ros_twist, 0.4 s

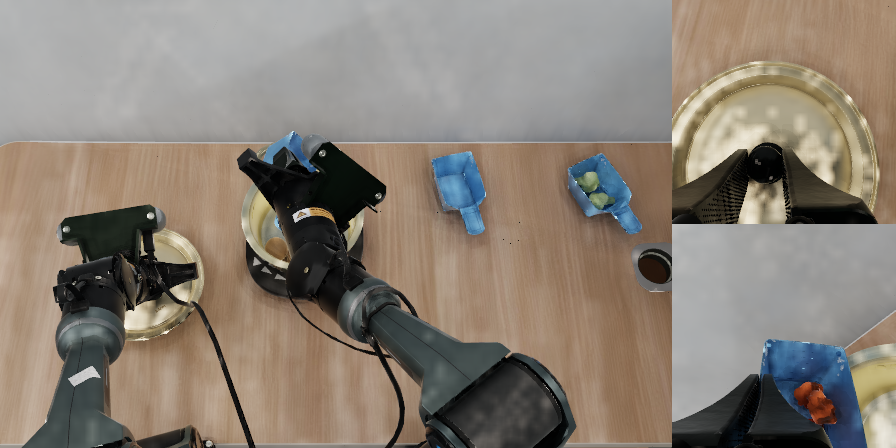R 353 27 184, 89 26 -38, -13 -66 -74, 1. L 239 220 78, 46 9 -88, 20 -98 0, 22. Camera -120 -42 976, 44 1 -90, 1 -100 0

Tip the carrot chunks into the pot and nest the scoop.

right_twist: {linear: {x: -0.003, y: 0.091, z: -0.003}, angular: {x: 0.30, y: 0.13, z: -0.39}}
right_gripper: {position: 0.000}
left_twist: {linear: {x: 0.000, y: 0.000, z: 0.000}, angular: {x: 0.00, y: 0.00, z: 0.00}}
left_gripper: {position: 0.000}
